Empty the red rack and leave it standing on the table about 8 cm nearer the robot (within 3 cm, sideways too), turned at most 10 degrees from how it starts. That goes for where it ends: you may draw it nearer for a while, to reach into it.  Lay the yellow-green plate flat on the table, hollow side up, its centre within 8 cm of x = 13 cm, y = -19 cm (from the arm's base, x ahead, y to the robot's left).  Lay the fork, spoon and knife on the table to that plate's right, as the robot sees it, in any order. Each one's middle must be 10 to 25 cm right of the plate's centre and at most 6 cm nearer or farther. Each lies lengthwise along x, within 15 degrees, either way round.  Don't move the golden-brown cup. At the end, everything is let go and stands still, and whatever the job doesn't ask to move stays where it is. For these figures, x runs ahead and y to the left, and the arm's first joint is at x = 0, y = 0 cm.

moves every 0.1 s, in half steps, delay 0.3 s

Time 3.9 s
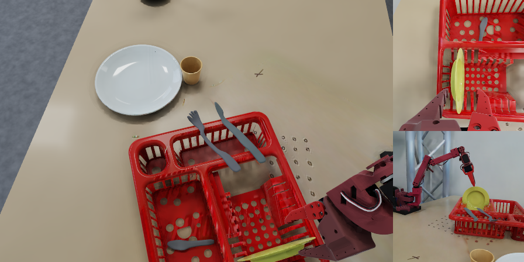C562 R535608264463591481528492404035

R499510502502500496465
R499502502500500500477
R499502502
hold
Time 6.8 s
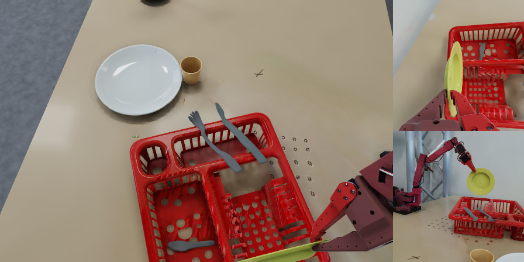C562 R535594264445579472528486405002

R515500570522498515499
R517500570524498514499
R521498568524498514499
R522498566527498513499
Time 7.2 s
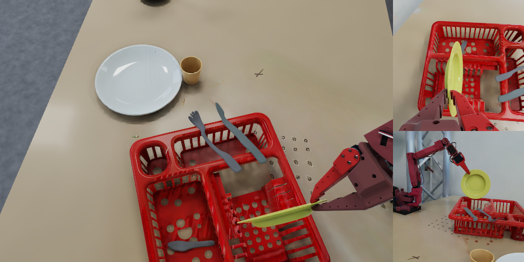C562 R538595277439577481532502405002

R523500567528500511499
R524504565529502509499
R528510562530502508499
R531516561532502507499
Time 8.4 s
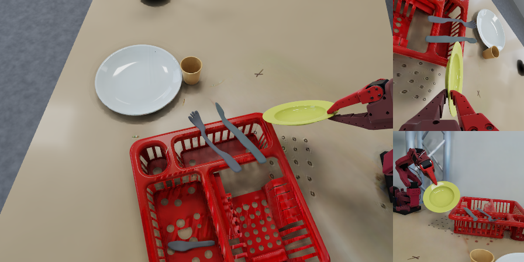C562 R555603315432568527531560426002

R536538546529508485499
R537538544529508485499
R537540544527508484499
R535540543525508481499
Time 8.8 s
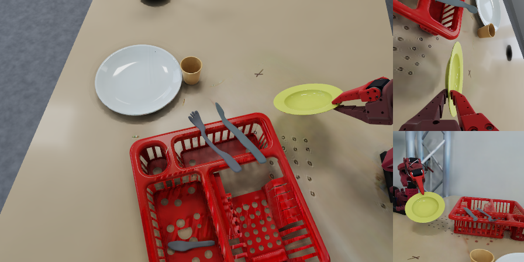C562 R562611325440566544533572439002

R525536527515506487499
R514534513508504493499
R506532505
R503528504
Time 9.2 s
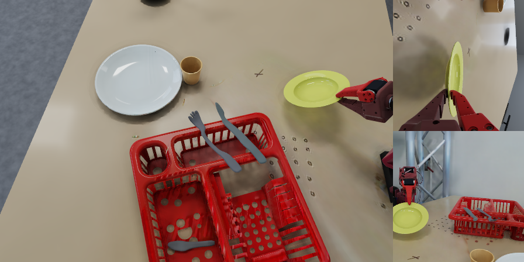C562 R569619333449563559538578450002

R502516501501500498514
R502506501499500497513
R502502501501500498510
hold
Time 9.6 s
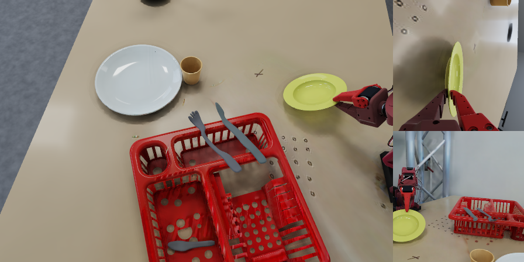C562 R570624335450561561539579452002

hold
hold
hold
R504512497496500494506
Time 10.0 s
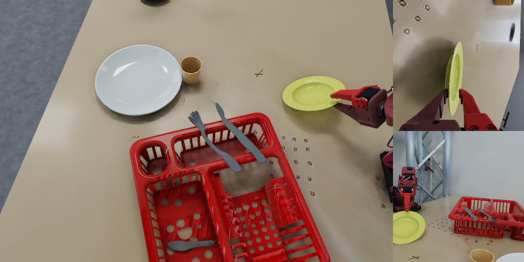C562 R570625335451562561539578451013

R505526494487500489506
R506532492485500489507
R507530490487500489500
R505520494492500494500
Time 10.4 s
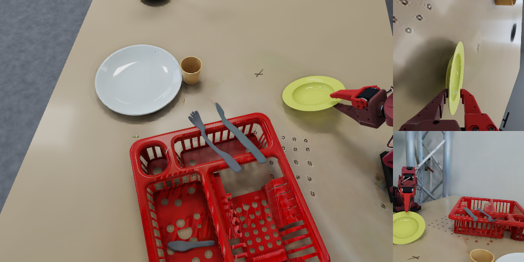C562 R570626334452564560541577451016

R505516494492500494500
R506516492491500491500
R507518490489500490500
R505512494492500494500
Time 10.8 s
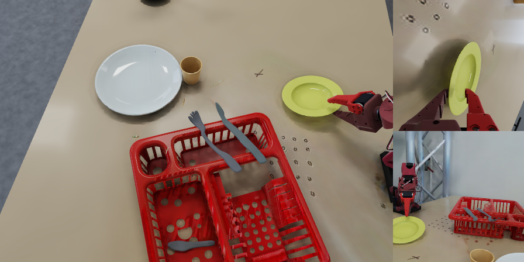C562 R572631333456571555545570445021

R504510495494500495500
R505510494494500495500
R505512494494500495500
R504508495495500496500
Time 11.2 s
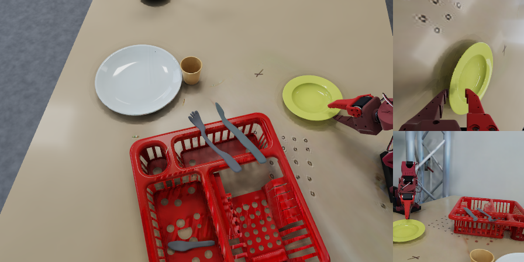C562 R573634332460576551549565441021

R502506496
R501502498
hold
hold
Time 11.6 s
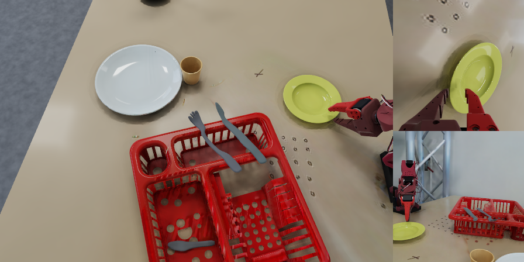C562 R574635331462579548550561439021

hold
R507490490490500493500
R514480480481500484500
R498460490480508495500
R485454495477518502500
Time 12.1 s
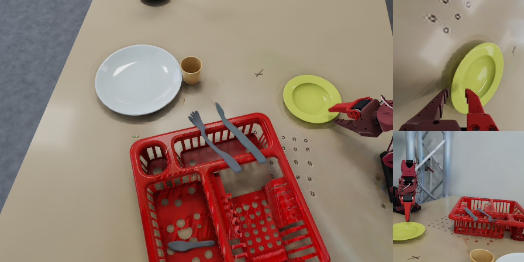C562 R575636329464582545552557437021

R477468493476524508500
R471482491479526512500
R472490489479528512505
R472492489480528510505
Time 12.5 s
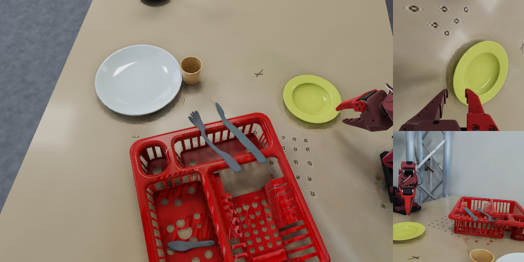C562 R574630327471589535548545424021

R472492489480528510505
R472492489479530508500
R472492489479530508500
R472492489481530507500
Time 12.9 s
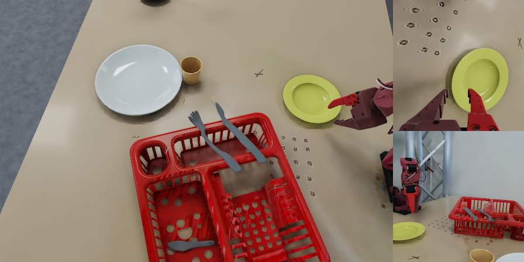C562 R569628326470591528526536410025

R472490489481530507500
R472492489482532505500
R472492489482532505505
R472492489483532503505
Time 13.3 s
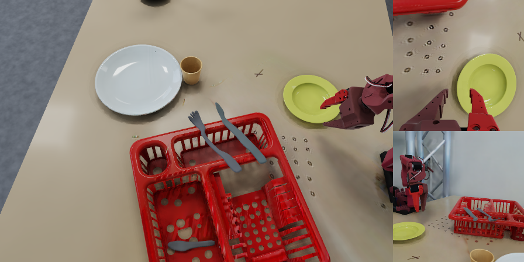C562 R564626324471593522502523403026

R472492489483532503505
R472492489484534501500
R472492489484534501500
R472492489484534501500
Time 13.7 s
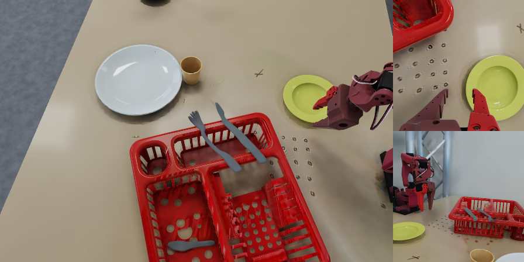C562 R558625322472595517478511403031

R472490489487534500500
R472492489487534500500
R472492489487534500500
R472492489487534498500
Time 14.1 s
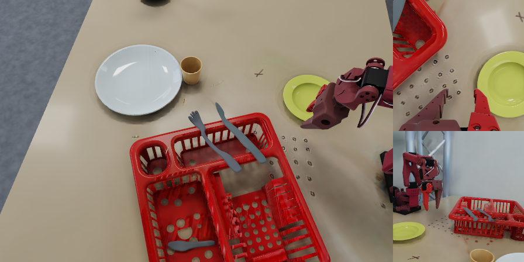C562 R553623320475596513453500412032

R472494489487534498500
R472494489487536498500
R471494486489536499500
R471496486489534499500
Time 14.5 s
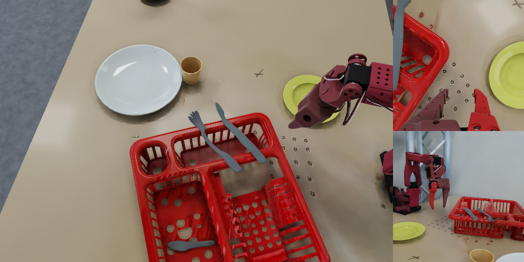C562 R547622318479597510432492427032

R484498492494520499500
R486498493495518497500
R484496492493524497500
R482498491494522499500
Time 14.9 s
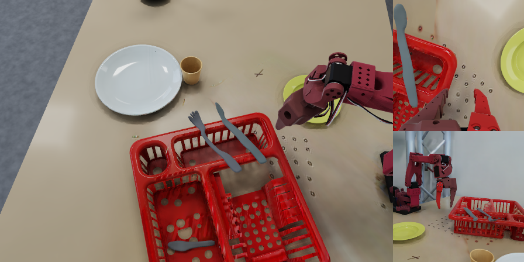C562 R542621317482598507416488446032

R490498493497512501500
R491498491496510498500
R488498492496516498500
R486498493496520498500
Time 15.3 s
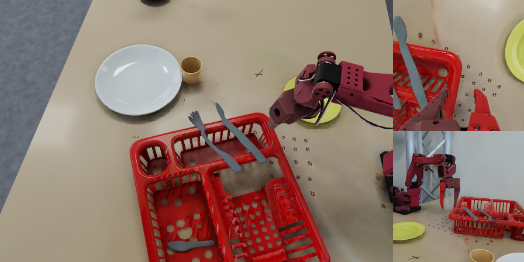C562 R540621316484598506410488459032

R486498493496518498500
R490498493498510499500
R496500494
R500500496
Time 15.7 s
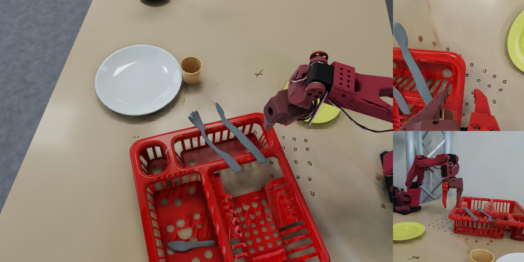C562 R537621315486599506405488470032

hold
hold
hold
hold
hold
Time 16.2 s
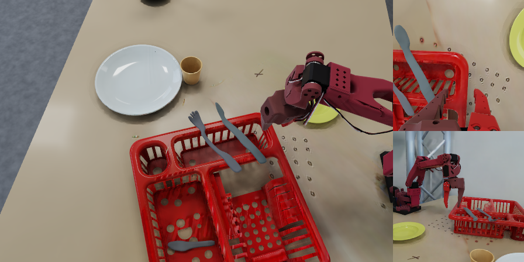C562 R537620315486599505405488473032

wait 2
R502508501499500497500
R504520502497500492500
R504528500496500489500
R504532502497500488500
R502530501496500489500
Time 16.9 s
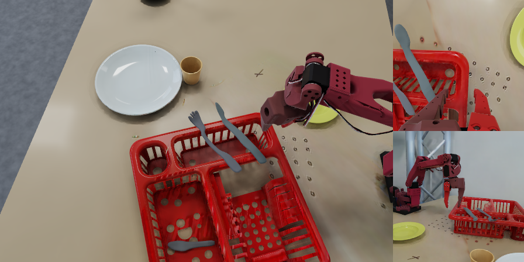C562 R537621314487599505404489473032

R502530501496500489500
R499514502500500496467
R502512501500500496467
R499502502500500500478
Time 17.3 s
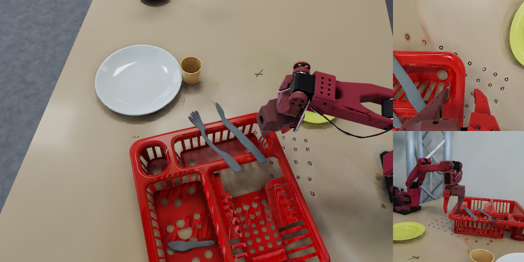C562 R538627314495600503404496473032

R499502502500500500478
R499502502500500500478
R516502503
R531502504
R541504502
R539502506
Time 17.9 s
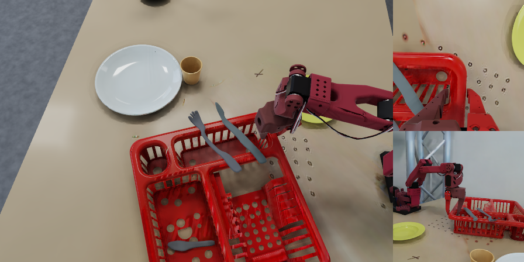C562 R538628314496600502404497473023

R541502506
R541502506
R538502505499498497490
R531502504
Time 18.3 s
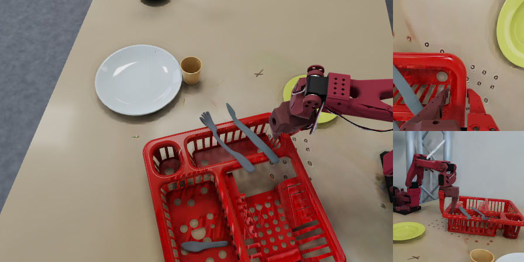C562 R544628314496600503404497474023

R527502504
R518502504
R514502502
R517502502
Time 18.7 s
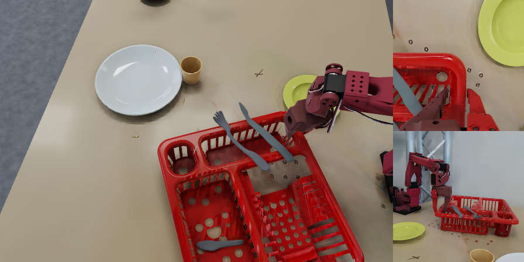C562 R551628315496600503404497473023

R519504502
R519504502
R519502502
R514502502
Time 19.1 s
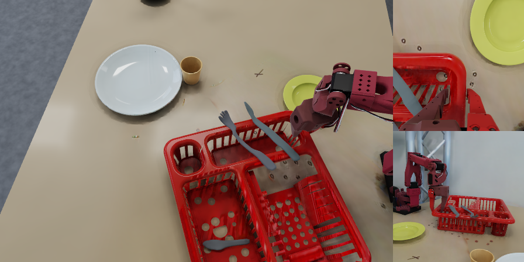C562 R553628315496600503404497473023

R508502502
R504502500
R504504500
R504504500
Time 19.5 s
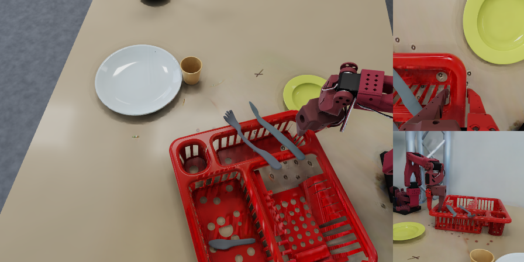C562 R556628316496600503404497473023

R504502500
hold
hold
hold
hold
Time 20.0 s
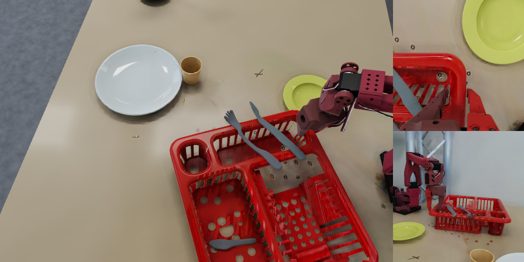C562 R556628316496600503404497473023

R494492499500498500516
R490484497500496500516
R490460497500496500513
R490440497
R476452482504486511500
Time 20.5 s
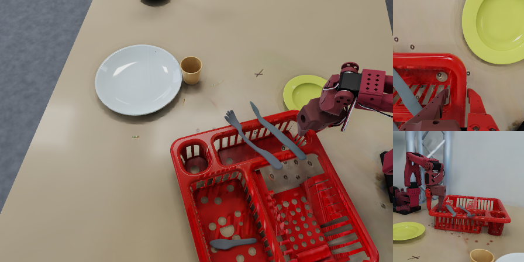C562 R556628316497600503404498473029

R463472462505472518500
R458482453505466518500
R456486452504466520500
R454488452505468522500
